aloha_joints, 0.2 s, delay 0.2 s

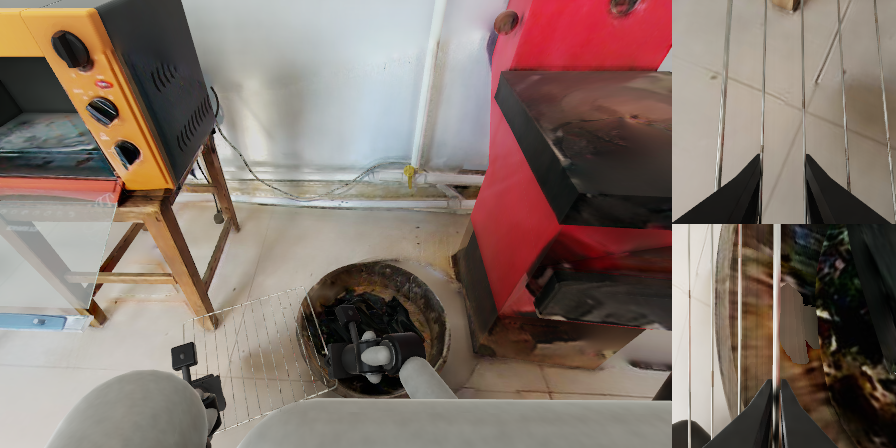R joints 22 1 -24 -92 10 49 -8, 379 91 115, 26 57 -78, 30 -81 -50, 5. L joints 43 13 22 -115 14 35 -2, 322 360 114, 57 21 -79, 35 -94 0, 26. Torso joints 141. Base. Camera 64 61 865, 71 2 -70, 1 -100 -1
[0.759, 0.233, 0.385, -2.012, 0.252, 0.617, -0.031, 0.29, 0.381, 0.017, -0.423, -1.608, 0.170, 0.857, -0.144, 0.06, 0.141, 0.000, 0.000, 0.000]

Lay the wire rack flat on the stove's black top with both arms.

[0.776, 0.233, 0.395, -2.097, 0.258, 0.673, -0.027, 0.00, 0.388, 0.028, -0.424, -1.690, 0.190, 0.923, -0.125, 0.00, 0.141, 0.000, 0.000, 0.000]
